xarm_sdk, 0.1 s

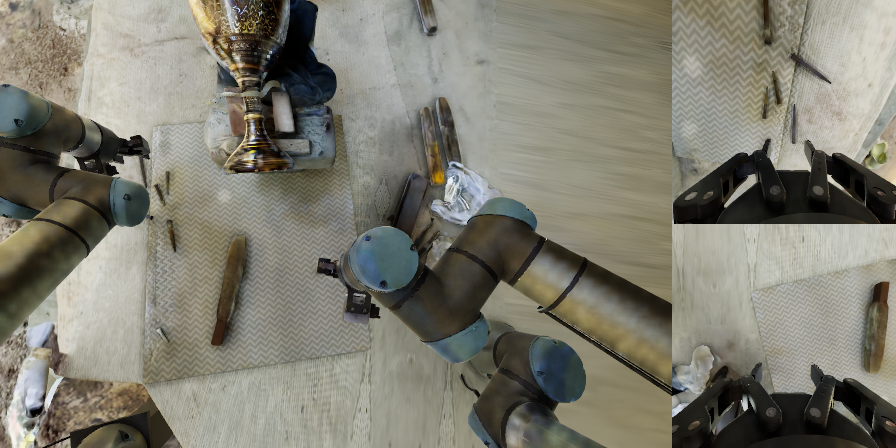R 281 -110 167, 0 1 -100, 34 94 1, 78. L 676 331 75, 21 -6 -98, -3 100 -7, 56. Camera 267 -7 820, 18 -15 -97, -22 -97 11
right.set_servo_cartesian([281.4, -110.1, 167.2, 179.6, 0.0, 160.0])
right.set_gripper_position(754)
left.set_servo_cartesian([676.4, 330.9, 75.2, -175.9, 12.1, -177.5])
left.set_gripper_position(545)

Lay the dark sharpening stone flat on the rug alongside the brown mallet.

right.set_servo_cartesian([281.4, -110.2, 167.1, 179.7, 0.0, 160.0])
left.set_servo_cartesian([687.6, 346.8, 71.0, -175.1, 11.5, -176.7])
